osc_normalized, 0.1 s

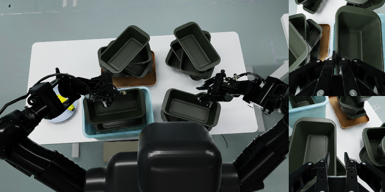R 362 -207 210, 30 53 -79, 93 -36 11, 37. L 362 155 280, 25 -40 -88, -97 -9 -23, 9. Camera 6 41 1227, 33 -1 -94, -5 -100 -1

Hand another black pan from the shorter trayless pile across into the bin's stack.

[0.005, 0.012, -0.065, 0.003, 0.015, 0.007, 0.41, 0.007, -0.006, -0.132, -0.003, -0.009, -0.002, 1.00]
